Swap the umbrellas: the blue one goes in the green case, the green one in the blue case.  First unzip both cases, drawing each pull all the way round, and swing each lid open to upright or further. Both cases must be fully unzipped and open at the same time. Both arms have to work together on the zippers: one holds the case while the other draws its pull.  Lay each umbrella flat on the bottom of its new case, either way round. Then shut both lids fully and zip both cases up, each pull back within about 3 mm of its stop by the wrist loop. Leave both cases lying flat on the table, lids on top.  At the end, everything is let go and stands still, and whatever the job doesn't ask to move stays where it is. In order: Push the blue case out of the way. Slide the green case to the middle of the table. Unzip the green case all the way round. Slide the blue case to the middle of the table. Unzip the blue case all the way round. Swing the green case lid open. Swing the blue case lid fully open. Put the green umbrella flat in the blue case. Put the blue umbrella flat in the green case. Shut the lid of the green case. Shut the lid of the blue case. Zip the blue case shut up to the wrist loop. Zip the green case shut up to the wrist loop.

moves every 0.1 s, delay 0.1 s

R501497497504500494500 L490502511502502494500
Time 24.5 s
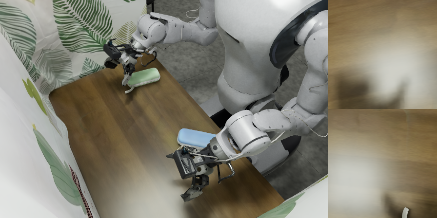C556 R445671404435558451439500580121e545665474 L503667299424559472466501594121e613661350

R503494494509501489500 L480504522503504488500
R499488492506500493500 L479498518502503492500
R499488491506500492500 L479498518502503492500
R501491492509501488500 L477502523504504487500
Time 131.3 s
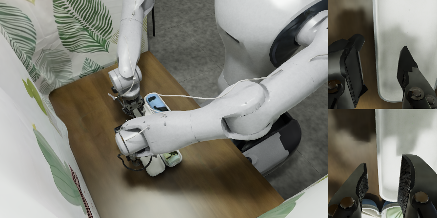C556 R468712386505600503585494552029e476611453 L475711335497598518588494547029e545610322

R502527501 L502525500
R506516503 L505515502
R510506505 L509505504
R508496504 L507495502
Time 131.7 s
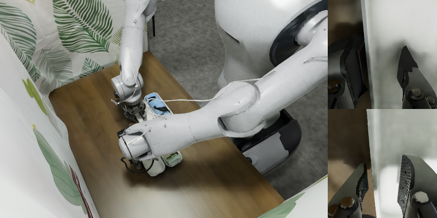C556 R469720387505600503585494552029e477615452 L476719336498598518588493547029e545615326

R505492504 L504490502
R505486502e498498510 L502484502
R505482502e498496511 L503481502
R508479502 L504477503
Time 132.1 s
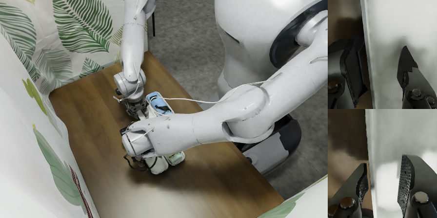C556 R471716389505600504585494552029e476614455 L479715337498598518588493547029e547610320

R508476503 L505476503
R509474504 L507474505
R511474506 L510473506
R514475508 L513474508
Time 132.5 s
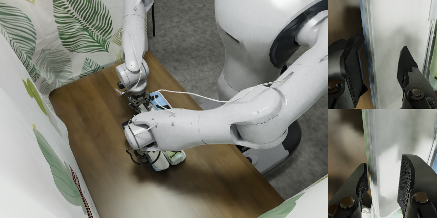C556 R476706391505600504585494552029e475609461 L483704339498598518588493547029e550602312

R516477509 L516477509
R520481512 L519481511
R523483513 L522483513
R527489516 L526489515
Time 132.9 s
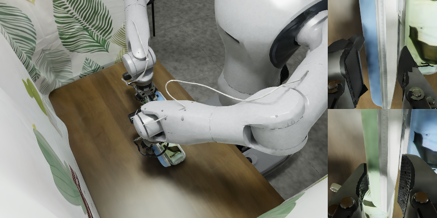C556 R482698395505600504586494551029e475606466 L490697343498598518588493547029e554596306

R528494517 L528493515
R529501519 L530501515
R530506520 L530506515e515508489
R530513519 L529512515e513514491
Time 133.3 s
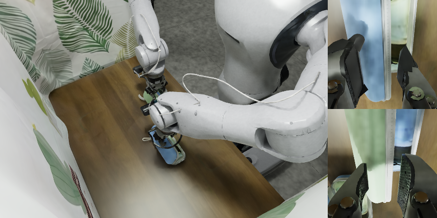C556 R493697401505600503586495551029e475605472 L501696349497598518588494547029e559594301

R529518518 L527517517
R524519514 L522518512
R519518512 L517518509
R509510497499500499540 L502508491498495499540
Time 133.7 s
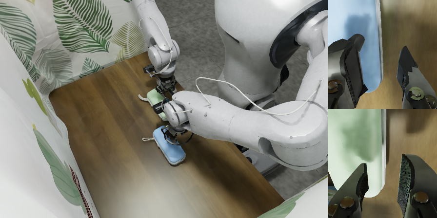C556 R502703407505600503585494552029e476608474 L511702355497598518588494547029e563598299

R503504483498501498540e498500486 L490499475495490498540
R498500476497501498540e497499484 L482495467494489499540
R496499477496500499540 L481494468495489499540
R496499476496500499540 L481494467494488499540e501502499
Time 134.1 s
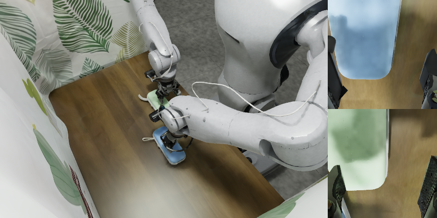C556 R503705402507600500586494551081e476610470 L508703346499599512582494557081e563598299

R498500477497501499531 L481494468494489499532e500503500
R498500476497501499516 L483495470496489498516
R498500475496500499505 L483495468495489498506
R498500477496500499500 L483495470495490499500
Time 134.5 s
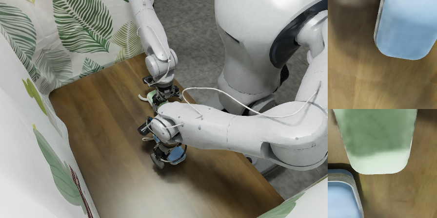C556 R501705392508600495586496551119e475611465 L502701333501600504571496570119e562599299

R498500473496501498500 L489496483497470500500
R497500468495501498500 L495498494499450500500
R497500465495501498500e503511483 L501500501501447499500e510521497
R497500466495500498500e504512483 L501500500501447500500e512524497
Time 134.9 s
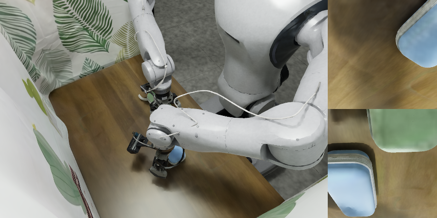C556 R500705381510599489587497550120e476612460 L498700327500600500526500597120e562601300

R499500479497500499500 L501501503502470500500
R499500482497501499500 L500501503501475500500
R499500479497501498500 L499500500500466500500
R498500478497500498500 L500500501501468500500
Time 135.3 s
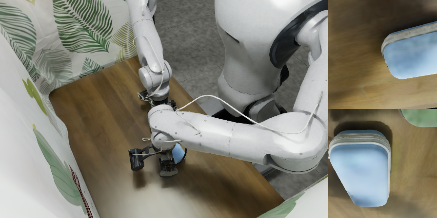C556 R498705371511598484587498549120e477615455 L498700327500600501472499596120e565607299

R500500487 L500500500501482500500
R500500490498500500500e503509497 L500500501501486500500
R501500488e504510497 L500500499500482500500
R501500489499501499500 L501500500500483500500
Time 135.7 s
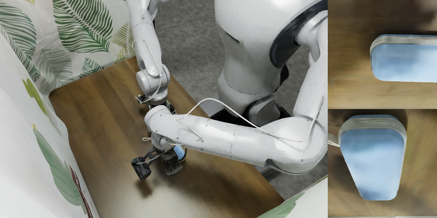C556 R497705366512597481587499549120e478617452 L498700328499600501444499583120e566609299

R501500491 L501500499499487500500
R500500492499500499500 L499497493497487500500e483461503
R501500492 L500497491497488500500e488471504
R501499492498500499500 L499497494498490500500
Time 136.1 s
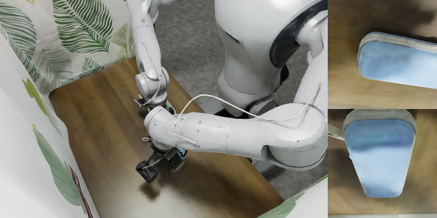C556 R497705362512597480587499549120e479619450 L499700329499600502428498569120e562600300

R501499492 L500498497499490500500
R500500495 L500499498499493500500
R501500497e502506501 L500499497
R502500498e502506502 Le496494502
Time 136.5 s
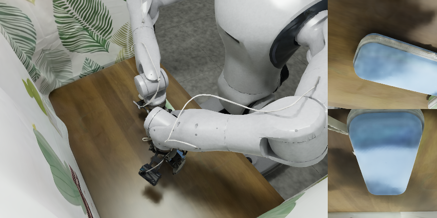C556 R496705360513597479587499549120e479619449 L498700328499600501421498561120e560596300

Le497494502
L498498498
L498499499
hold
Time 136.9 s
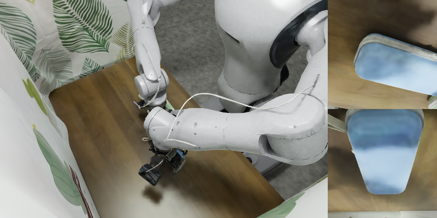C556 R497705360513597479587499549120e480620449 L498700328499600501421498561120e560595301

hold
hold
hold
hold
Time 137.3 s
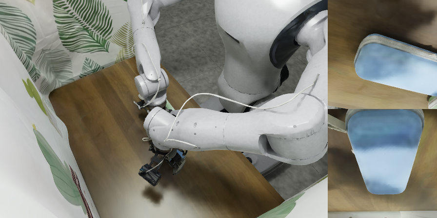C556 R497705360513597479587499549120e480621449 L498700328499600501420499560120e560594301

R501514500500500500492
R501529500499499500492
R504536503500498499495
R504527503497499496500 Le492485506
R503517501492500494500 Le490482508
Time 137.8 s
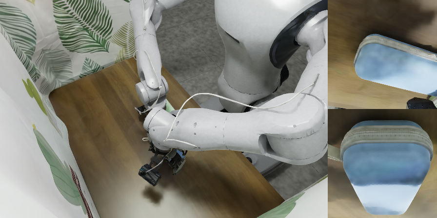C556 R498716359516596476586499551112e482625449 L498700329499600503420497560120e559593301

R497511506495501497500 L500498496
R495507510
R498502505500500500460 L502501501
R501501502500500499460 L502501500e494489506
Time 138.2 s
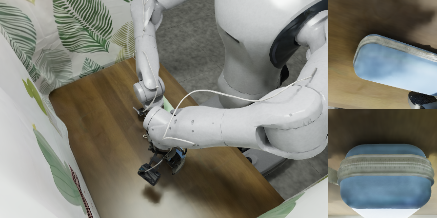C556 R496719361517594471587499550106e482627452 L498700328499600501420499561120e558590302

R502500501500500499462 Le494489506
R501500501500500500478 L499499498
R501500501500500500478
R501501501500500500478
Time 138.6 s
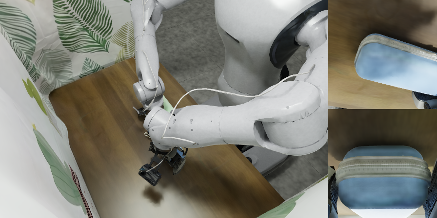C556 R496719362518594471586499550083e482626452 L498700328499600501420499561120e556588304

R494498500 L494502503500506500500
R488495500 L488503506500512500500
R475496499499502500490 L486503506500514500500
R469497498 L487504505499513500500e482493521
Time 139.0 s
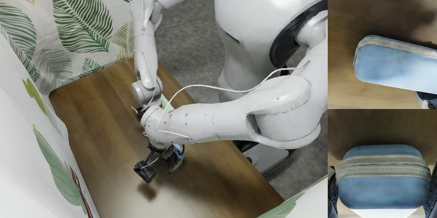C556 R494718362519594472586498551083e481626453 L495701330499600502428498569120e553588307

R476498498 L492502502499508500500e486493516
R481497497500502501490 L494501501499507499500
R483497497 L493502501500507500500
R483497497 L492502503500507500500
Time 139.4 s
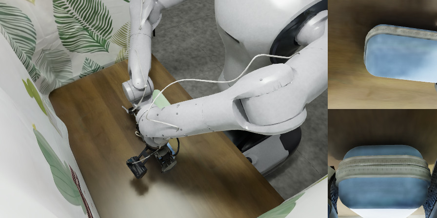C556 R485718362518594472587498549083e481625452 L492702332499600501438498579120e548586313

R485497497 L495502502499505499500
R488497497 L497502502500504500500
R492498497 L497503502500505500500
R495500497 L497503502500505499500
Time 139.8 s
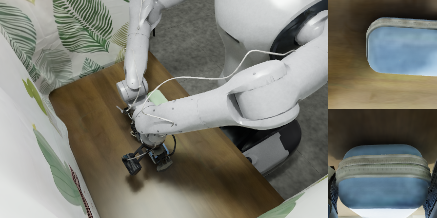C556 R481718362518594471588498548083e481624451 L489702333499600501445499584120e546587316

R496500497 L496503504500505500500
R497501498 L495503502500505500500
R497501499499501500490 L496503503500506499500
R498501499 L497502501500504500500
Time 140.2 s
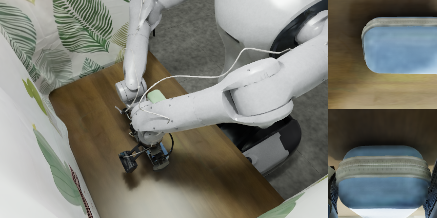C556 R480719362517594471588499548083e481624451 L487703334499600501451499587120e544587318

Re499497498
Re499496497
hold
hold
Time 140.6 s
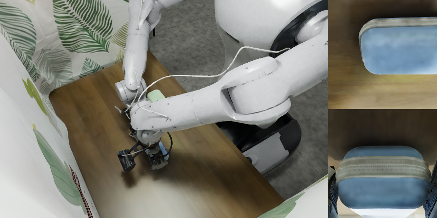C556 R480719361518594470588499548083e481624451 L487703334499600501453499588120e544588319

hold
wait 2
L487507504
L475513508500499499500
L479512508
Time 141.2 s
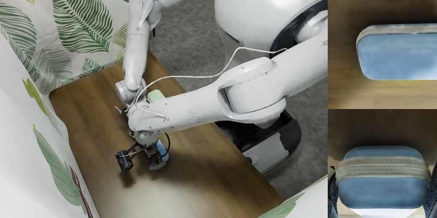C556 R480719361518594470588499548083e481624451 L483705335500600502453499588120e542591322

L488521505
L494531503
L499528505500499499500
L502521504
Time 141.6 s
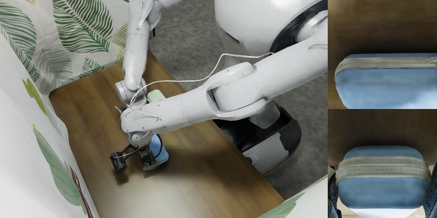C556 R480719361518594470588499548083e481624450 L478714337500600501452499588120e539601329

L503518502
L508511494
L511504488
L516501476e510495475
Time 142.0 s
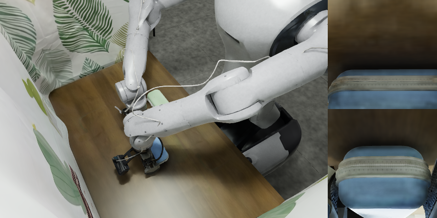C556 R480719361518594470588499548083e481624450 L479719336499600501452498588121e540606330

L520501469e513495470
R498501501 L517501475
R498501501 L517501474
R498501501 L519501471
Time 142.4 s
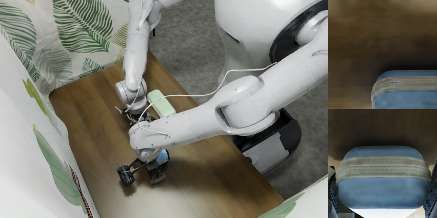C556 R480719361518594470588499548083e481624450 L485719326499600502452498588121e544604321

R498501501 L514501477
R498501501 L510500484
R498501501 L508500486
R498501501 L509499484
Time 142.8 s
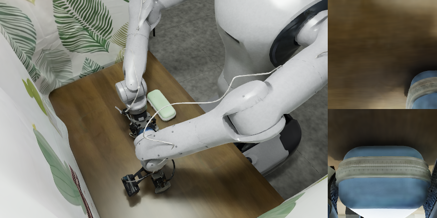C556 R480719361518594470588499548083e481624450 L489720318500600502452498588121e547603316

R498501501 L509499486
R498501501 L510499489e509498488
R498501501 L511499492e510497487
R498501501 L512500498
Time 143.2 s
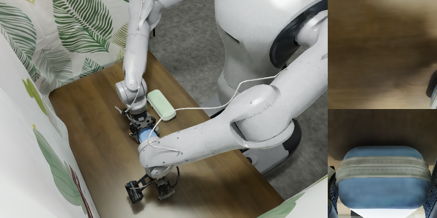C556 R480719361518594470588499548083e481624450 L493720313500600501452499588121e549602312

R498501501 L513500500
R498500501 L514499503
R498500501 L514498505
R498501501 L516499509
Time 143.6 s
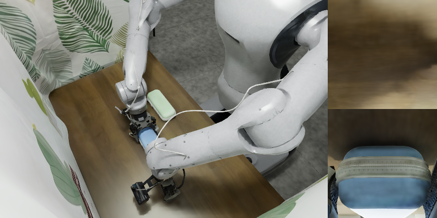C556 R480719361518594470588499548083e481624450 L498720313500600501452499587121e552600308

R498501501 L516499510
R498500501 L518499512
R498500501 L518498512
R498501501 L517498511
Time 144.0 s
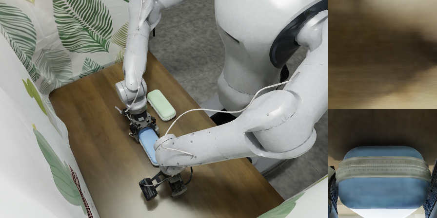C556 R480719361518594470588499548083e481624450 L505720316500600501452499588121e555598305

R498501501 L515498510e511499490
R498500501 L513498510e510501491
R498500501 L512500511
R498501501 L510500512
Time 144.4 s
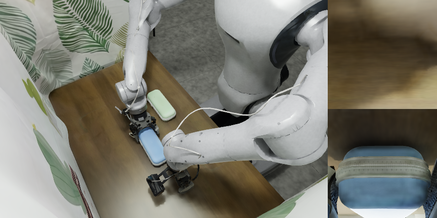C556 R480719361518594470588499548083e481624450 L511720320500600501452499588121e559597302

R498501501 L508499513
R498500501 L504499514
R498500501 L502499514
R498501501 L499500514
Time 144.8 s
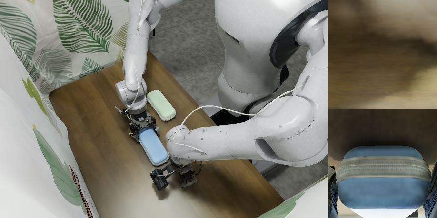C556 R480719361518594470588499548083e481624450 L513719324500600501452499587121e560597301

R498501501 L497500514
R498500501 L493500515
R498500501 L490499516
R498501501 L485499521
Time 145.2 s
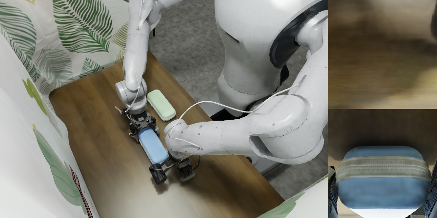C556 R480719361518594470588499548083e481624450 L512720330501600501452499588121e557598303

R498501501 L482499524
L480499530
L480499533
L486498522
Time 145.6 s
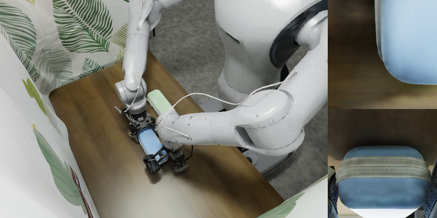C556 R479719361517594470588499547083e481623450 L506720339501600501451500587120e553600308

L498490508
L507483499
L504469498
L500459499
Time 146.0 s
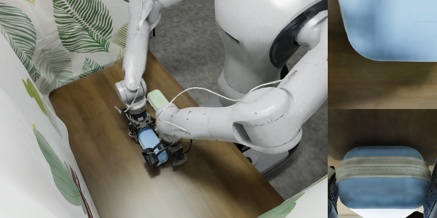C556 R479719361517594470588499547083e481623450 L506716343501600502452499588120e552599309

L489468493500494502500
L483482487501487502500
L488493490500491501500e497491503
L488498496500492500500e492493508
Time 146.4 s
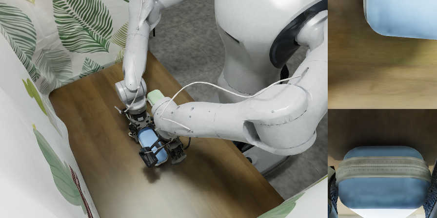C556 R479719361517594470588499547083e481623450 L502705340499600503443497582120e554593306

L485498496500491500500
L483498495500491501500
L492500499500495500500
L494501501500496500500e492495509
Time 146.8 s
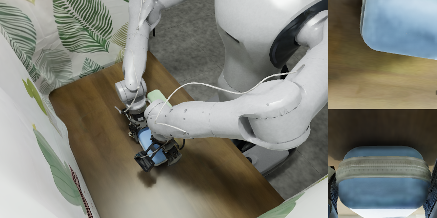C556 R479719361517594470588499547083e481623450 L497705339498600503434496575120e552592308

L493501501500495500500e491493510
L491499498499496500500
L491499499500496500500
L493500500500496500500
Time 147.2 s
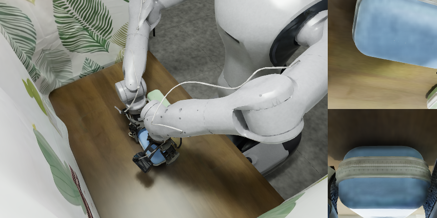C556 R479719361517594470588499547083e481623450 L494705339498600504429496570120e549592311

L494501501500496500500e493496508
L495501501500496500500e492493510
L496499498499475500500
L497498498500453499500
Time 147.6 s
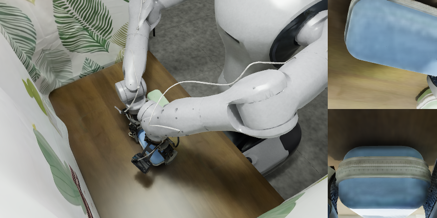C556 R479719361517594470588499547083e481623450 L492706340497600503421496561120e548592313

L502500503503446498500
L503500504503444497500
L503500502502439497500
L505500500502435496500
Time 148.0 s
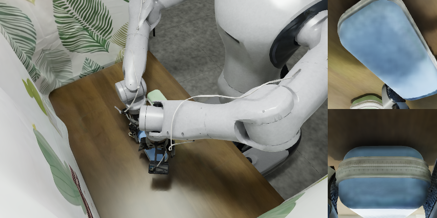C556 R479719361517594470588499547083e481623450 L490706340495600503400495496120e551598309

L507500500501459496500
L506500502501490498500e504508497
L500499502e503506498
L500500502
